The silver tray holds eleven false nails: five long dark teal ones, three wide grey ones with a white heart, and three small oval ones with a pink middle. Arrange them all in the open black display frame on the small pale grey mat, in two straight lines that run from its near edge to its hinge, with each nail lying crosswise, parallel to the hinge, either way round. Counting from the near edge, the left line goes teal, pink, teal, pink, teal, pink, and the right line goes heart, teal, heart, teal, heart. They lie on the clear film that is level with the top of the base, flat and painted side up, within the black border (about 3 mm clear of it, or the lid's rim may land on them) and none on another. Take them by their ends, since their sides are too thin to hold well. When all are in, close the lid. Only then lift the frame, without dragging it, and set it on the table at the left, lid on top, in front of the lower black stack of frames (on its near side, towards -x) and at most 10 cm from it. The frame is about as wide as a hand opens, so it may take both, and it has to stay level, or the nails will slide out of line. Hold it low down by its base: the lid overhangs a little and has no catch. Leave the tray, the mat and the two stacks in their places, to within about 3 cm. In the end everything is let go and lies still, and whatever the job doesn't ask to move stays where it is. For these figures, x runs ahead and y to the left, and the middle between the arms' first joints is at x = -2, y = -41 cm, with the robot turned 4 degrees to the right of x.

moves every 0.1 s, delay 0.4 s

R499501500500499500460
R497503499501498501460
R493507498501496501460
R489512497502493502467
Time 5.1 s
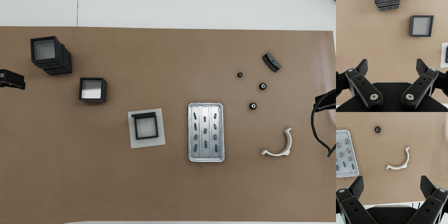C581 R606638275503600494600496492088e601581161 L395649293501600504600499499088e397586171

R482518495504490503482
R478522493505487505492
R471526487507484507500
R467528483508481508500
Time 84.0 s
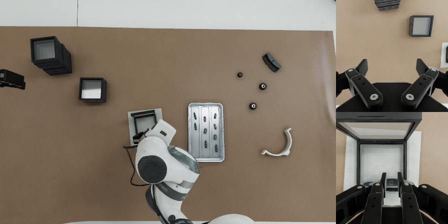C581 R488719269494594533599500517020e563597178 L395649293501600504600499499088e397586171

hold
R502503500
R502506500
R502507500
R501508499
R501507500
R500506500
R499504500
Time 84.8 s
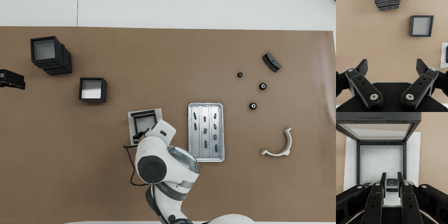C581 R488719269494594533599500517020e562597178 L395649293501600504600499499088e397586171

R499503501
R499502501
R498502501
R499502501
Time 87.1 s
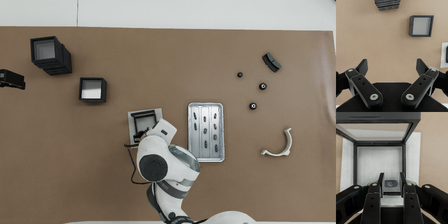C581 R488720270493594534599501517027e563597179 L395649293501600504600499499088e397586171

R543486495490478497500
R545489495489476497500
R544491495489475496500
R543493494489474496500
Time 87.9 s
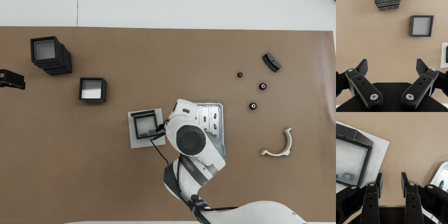C581 R510714278490597522585497552032e575593182 L395649293501600504600499499088e397586171

R539492492497473503500
R540492491499473505500
R540492491500474507500
R539493492501474508500
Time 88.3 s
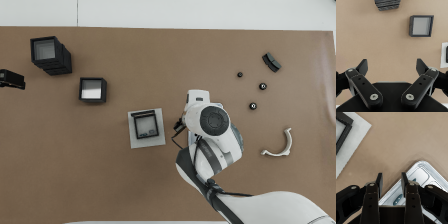C581 R524714282489598514569497572032e580592183 L395649293501600504600499499088e397586171

R538495494501474508500
R523495492501481507500
R518498492500483506500
R513500491500484505500
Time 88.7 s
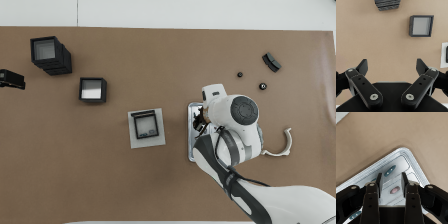C581 R538714284483598511549499587032e585591183 L395649293501600504600499499088e397586171

R508499489499487505500
R507502490498489504500
R504504490498490504500
R502506491498490504500
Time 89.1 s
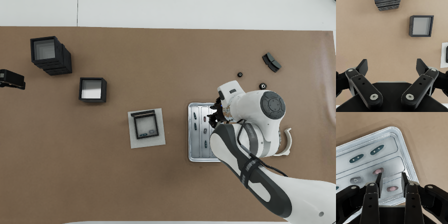C581 R548715286478597510533498595032e589590184 L395649293501600504600499499088e397586171

R498506491497492504500
R496507492497494504500
R493508493497495504500
R492508493498495504500
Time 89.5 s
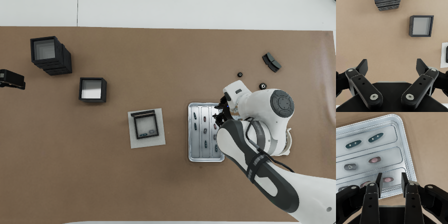C581 R553717286477597508525498597032e590590184 L395649293501600504600499499088e397586171

R492509494498496504500
R493509495498496504500
R493507496499496504500
R492504497499497504500
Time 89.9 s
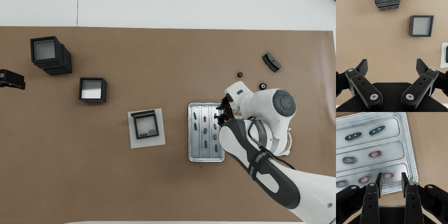C581 R554719285477597507521499598032e590591185 L395649293501600504600499499088e397586171

R491501498499497504500
R490500498500498504500
R490499498500498504500
R490499498500498504500
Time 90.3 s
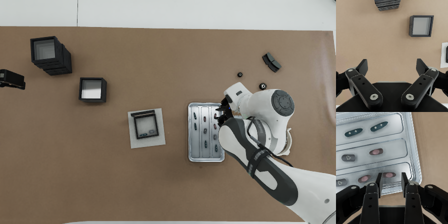C581 R555721285477597505520500598032e590591186 L395649293501600504600499499088e397586171

R493500499500498503500
R496500499
hold
hold
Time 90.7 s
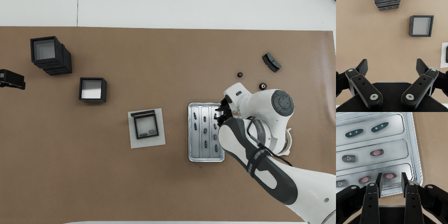C581 R553721284475597505519500598032e590591187 L395649293501600504600499499088e397586171

hold
hold
R500503500499500498500
R500506500498500495500
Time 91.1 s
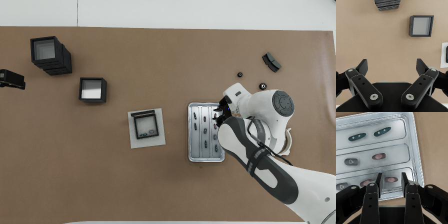C581 R552721284474596505518500598032e590591187 L395649293501600504600499499088e397586171

R500506500498500494500
R499507501499500495500
R499506502499501496500
R501505503499501496500
R502504504500501496500
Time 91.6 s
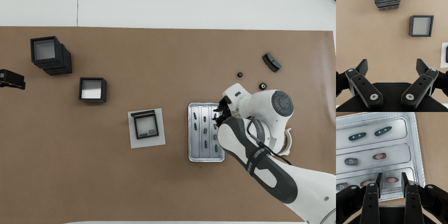C581 R553722284475597504517500598032e590592187 L395649293501600504600499499088e397586171

R502502504500501496500
R502501504500501496500
R502501505500501496500
R502501505500501496500
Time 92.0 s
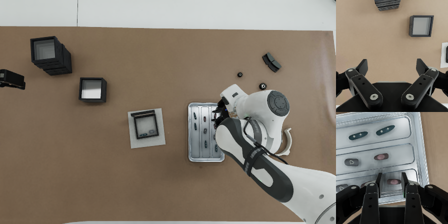C581 R552724283475597503517501599032e590592188 L395649293501600504600499499088e397586171

R502501504500501496500
R501501503500502497500
R501501502
R501501501
R502500501
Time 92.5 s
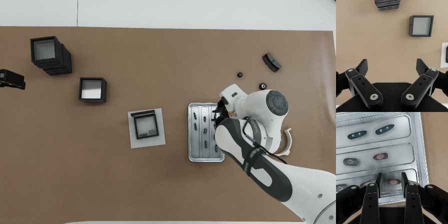C581 R552724284477597503517501599032e589592188 L395649293501600504600499499088e397586171

hold
hold
hold
hold
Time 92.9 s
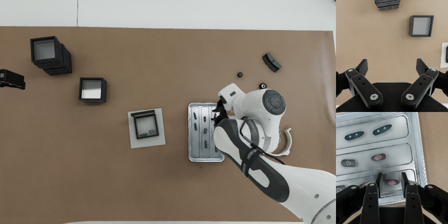C581 R552724284478598503518501598032e589593189 L395649293501600504600499499088e397586171

R500500499500500500468
R500500499500500500468
R500501499500500500468
R500501498500499500479
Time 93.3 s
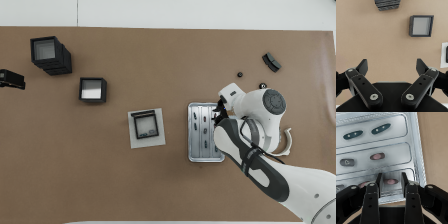C581 R552724284479598503518501598032e589593189 L395649293501600504600499499088e397586171

R500501498500499500479
R500501498500499500479
R500501498
R500501498
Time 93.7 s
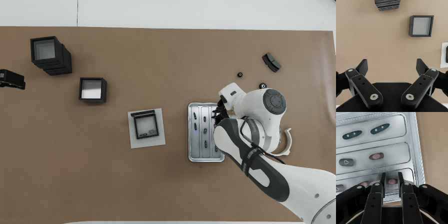C581 R552724285479598504518500598021e589593189 L395649293501600504600499499088e397586171

R500501498
R500501498
R500501498
R500501498
R500501498
R500501498
R500501498
R500498499
R500496500
R498487499499501501490
R496479499499502501490
R489472497499505500490
R483466497500509500490
R473463496500514500490
R466464494500517500490
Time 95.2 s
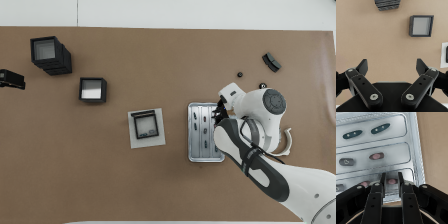C581 R552724284479598503518500598021e589592188 L395649293501600504600499499088e397586171

R459469491499520500490
R456474490499522499490
R467479493500518499490
R466482495500519499490
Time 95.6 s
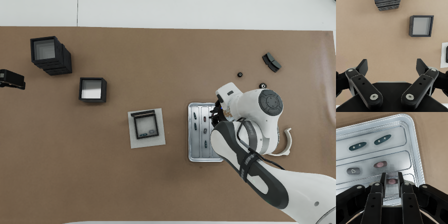C581 R546719284480598505527500596021e588591186 L395649293501600504600499499088e397586171

R465483498500521499490
R471484501501518499490
R466485501501519500490
R462487501501521500490
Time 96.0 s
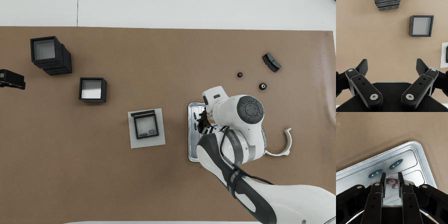C581 R534717279483598506543502590021e585590183 L395649293501600504600499499088e397586171

R469489504501518500490
R464491504501519500490
R461492504501521500490
R469493506501518500490
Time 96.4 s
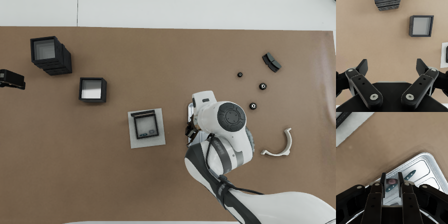C581 R524715276486599509558501581021e582591182 L395649293501600504600499499088e397586171

R464493505501520501490
R461493505502522501490
R469492507502518501490
R464492505502519501490
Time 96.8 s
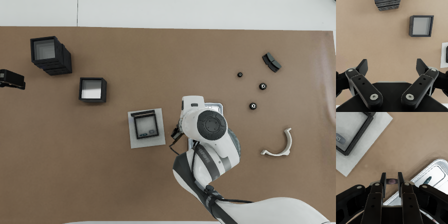C581 R514714273488599511571501571021e579591182 L395649293501600504600499499088e397586171

R460492504503521501490
R468492506503518501490
R463493504503520501490
R462494504503521501490
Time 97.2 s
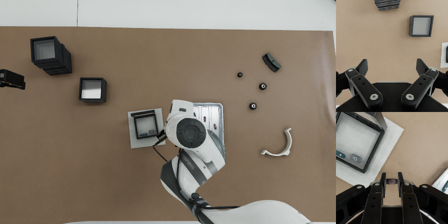C581 R504715271489599513582501558021e574593182 L395649293501600504600499499088e397586171

R469493506503518501490
R469495505502517500490
R473496506502516500490
R476495508502515500490
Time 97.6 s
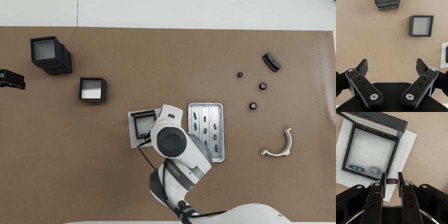C581 R494715269491598517591501542021e570595182 L395649293501600504600499499088e397586171

R478497508502513500490
R481497508502511500490
R484497509502510500490
R486496509502509500490
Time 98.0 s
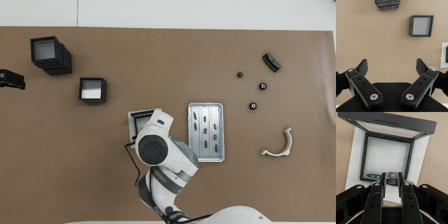C581 R486716267493598519595501530021e565598182 L395649293501600504600499499088e397586171

R489496509502507500490
R491497509502506500490
R492498509502506500490
R492497509502506500490
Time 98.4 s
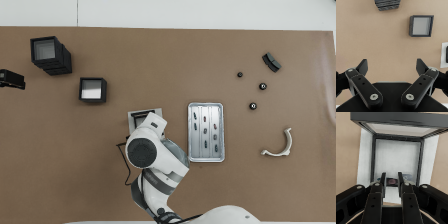C581 R481719266494598520597501523021e562600182 L395649293501600504600499499088e397586171

R492495510502505500490
R493492510502504500490
R494491510502504500490
R495491510502504500490
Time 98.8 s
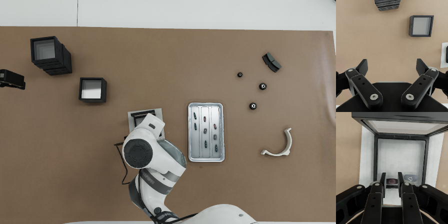C581 R480721266495598520598501520021e560601183 L395649293501600504600499499088e397586171

R495491509502504500490
R496492508501503500490
R497494505
R499497503
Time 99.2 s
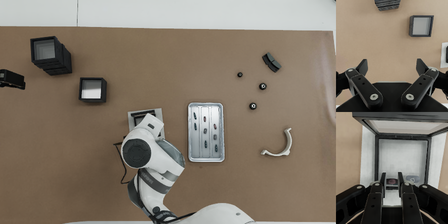C581 R480721267495598520598501519021e559602183 L395649293501600504600499499088e397586171

hold
hold
hold
hold
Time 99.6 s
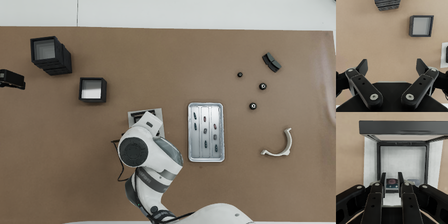C581 R478719269496598521599500517021e559602183 L395649293501600504600499499088e397586171

hold
hold
R500502499
R500505499
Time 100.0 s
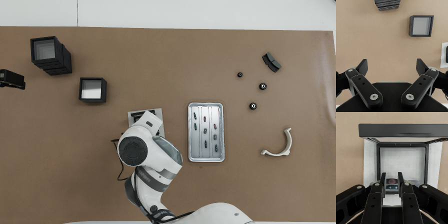C581 R479719269496598521599500517021e559603183 L395649293501600504600499499088e397586171

R500507499
R500508499
R499506499
R499505500
R498503500
R498502501
R497501501
R497501501
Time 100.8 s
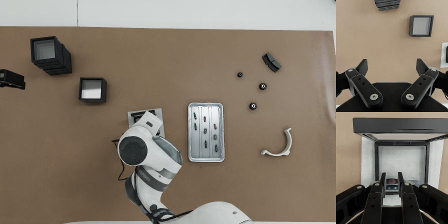C581 R479721269497598521599499517021e558603184 L395649293501600504600499499088e397586171

R497501501
R497501501
R498501501
hold
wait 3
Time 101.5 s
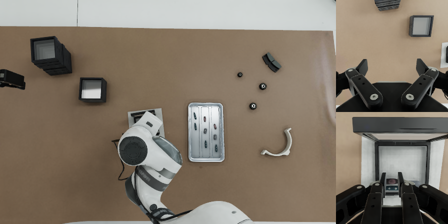C581 R479721269496598521599500517021e558603184 L395649293501600504600499499088e397586171

hold
R501500499500500500514
R501500499500500500507
R501499499500500500507
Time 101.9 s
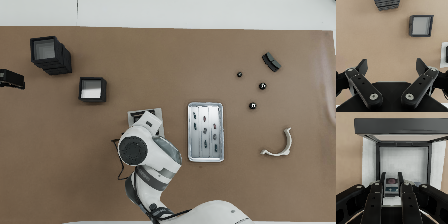C581 R478722269496598521599500517021e558604184 L395649293501600504600499499088e397586171

R501498499
R501496499
R501494499
R503488498
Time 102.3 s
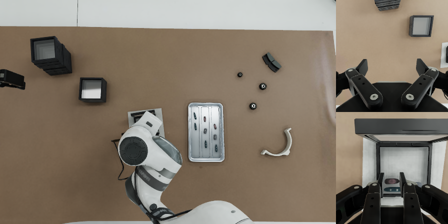C581 R478722269496598521599500517028e558603184 L395649293501600504600499499088e397586171

R504482498500498500500
R509478497500495500500
R514475496500492500500
R523477493499487499512
R530479489499483499512
R537483485498479499512
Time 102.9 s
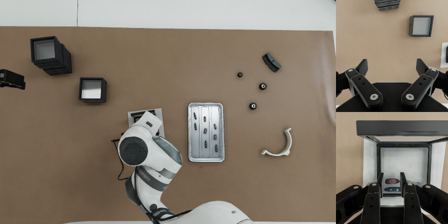C581 R478720269495597522599501517028e559603183 L395649293501600504600499499088e397586171

R540485483497476499500
R543488481496474499500
R544490480495472499500
R544491480495472500500
